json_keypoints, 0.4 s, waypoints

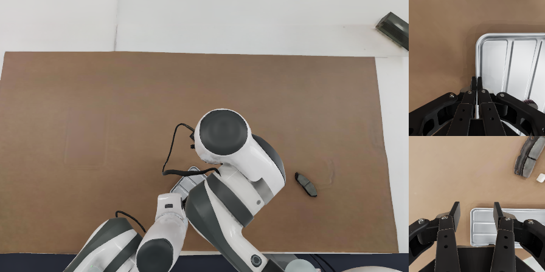R 505 -18 157, -3 1 -100, -63 -78 1, 47. L 305 78 33, 5 -6 -100, 76 -64 8, 4. Camera 472 11 764, 13 -2 -99, 1 -100 2
{"right": {"points": [507.8, -19.7, 276.5, 525.7, 7.6, 156.3, 483.7, -44.4, 156.8]}, "left": {"points": [299.2, 84.7, 152.3, 314.7, 70.2, 33.6, 296.3, 85.8, 31.7]}}

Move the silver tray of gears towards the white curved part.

{"right": {"points": [511.3, -0.3, 269.5, 532.2, 25.0, 149.4, 489.2, -25.3, 149.5]}, "left": {"points": [299.3, 79.4, 138.4, 315.4, 64.7, 20.0, 300.3, 77.7, 18.0]}}
